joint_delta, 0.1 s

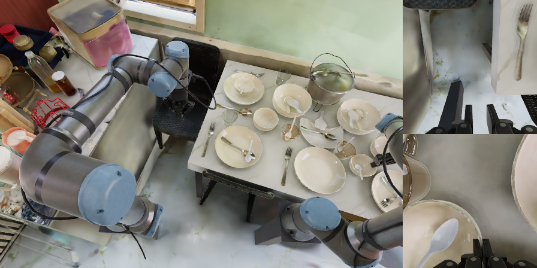R joints -133 -103 -116 -63 98 -49, 261 -756 53, -2 23 -97, 8 -97 -23, 5. L joints -105 -88 -103 -89 91 1, 375 149 233, -14 4 -99, -27 -96 0, 19. Camera -177 30 1049, 49 2 -87, 5 -100 0

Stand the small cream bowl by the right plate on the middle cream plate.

R500510506484500499495 L500500500500500500501
